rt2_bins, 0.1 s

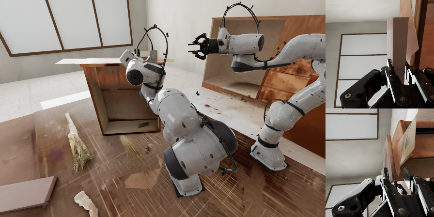R 286 207 706, 76 64 -14, -10 -9 -99, 32. L 386 500 645, 99 -15 3, 2 -1 -100, 21. Camera -522 578 823, 83 -21 -51, -25 -97 0

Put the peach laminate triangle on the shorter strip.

0 128 128 128 128 128 128 161 128 128 127 128 128 128 255
